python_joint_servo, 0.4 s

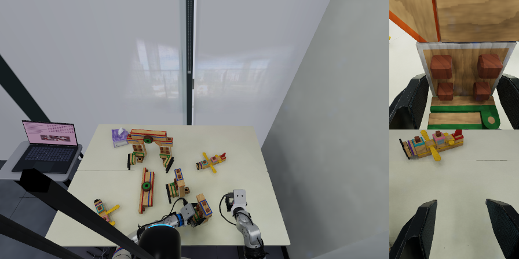R joints -6 -55 -35 -26 78 67 -17, 301 -279 150, 86 0 -51, 0 -100 -1, 49. L joints -43 21 -49 -20 -39 40 4, 255 -131 98, 40 -87 -29, -91 -41 -2, 64. Camera -62 -68 1000, 68 -4 -73, -3 -100 2
right.servo_j([-0.103, -0.966, -0.604, -0.459, 1.369, 1.177, -0.304])
right.gripper.move(0.049)
left.servo_j([-0.746, 0.364, -0.848, -0.355, -0.686, 0.699, 0.071])
left.gripper.move(0.064)

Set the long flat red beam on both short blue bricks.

left.servo_j([-0.744, 0.369, -0.855, -0.349, -0.689, 0.696, 0.064])
left.gripper.move(0.079)
